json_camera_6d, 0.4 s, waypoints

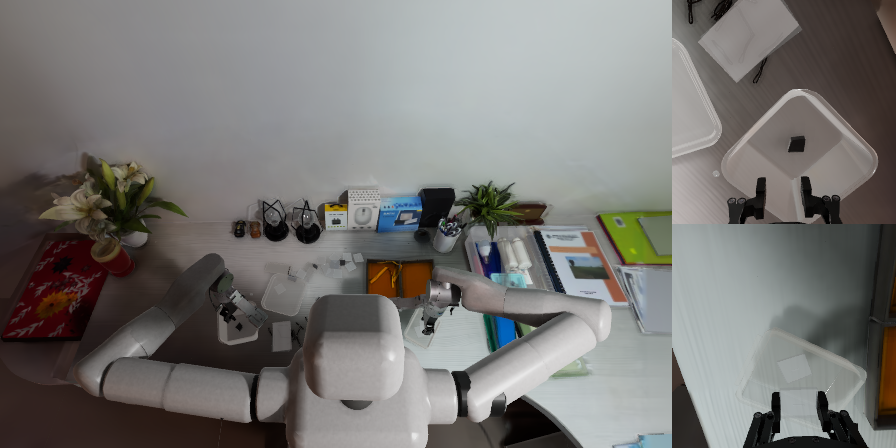R 290 326 1191, 0 58 82, 8 -81 57, 34. L -322 285 1191, 1 58 82, -55 69 -47, 34. Camera 1234, 0 -57 -82
{"right": {"position": [0.290, 0.326, 1.191], "rotation": [-0.997, -0.062, 0.047, 0.078, -0.815, 0.574], "gripper": 0.034}, "left": {"position": [-0.322, 0.285, 1.191], "rotation": [0.834, 0.444, -0.328, -0.552, 0.686, -0.474], "gripper": 0.034}}

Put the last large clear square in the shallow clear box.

{"right": {"position": [0.289, 0.326, 1.191], "rotation": [-0.997, -0.063, 0.047, 0.079, -0.816, 0.573], "gripper": 0.022}, "left": {"position": [-0.191, 0.231, 1.236], "rotation": [0.829, 0.447, -0.335, -0.558, 0.684, -0.469], "gripper": 0.034}}
